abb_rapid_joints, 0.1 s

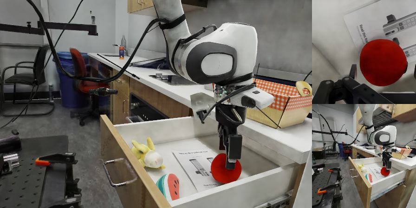R joints -8 34 2 -118 1 158 19, 606 -70 -87, 9 1 -100, 45 89 5, 88. Camera 227 -467 207, 36 89 -28, 93 -36 6
MoveAbsJ [-8.4,33.6,1.7,-118.1,0.6,157.7,19.3], vmax, fine, tool0;
g_MoveTo 88.2;

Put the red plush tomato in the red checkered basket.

MoveAbsJ [-8.1,37.1,1.5,-116.1,0.4,159.3,19.5], vmax, fine, tool0;
